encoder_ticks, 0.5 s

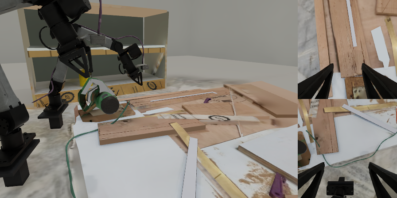R joints -13 75 90 -79 -5 -12, 273 -275 292, 44 0 -90, 2 -100 1, 90. L joints 2 111 89 -38 -5 -7, 481 263 137, 49 10 -86, 19 -98 -1, 56. Camera 371 -874 381, 14 95 -29, 99 -15 0
1902,2899,3068,1145,1988,1907,90,2073,3308,3058,1611,1992,1968,56

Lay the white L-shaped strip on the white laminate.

1902,2899,3068,1145,1988,1907,90,2057,3448,3170,1662,1958,1915,46
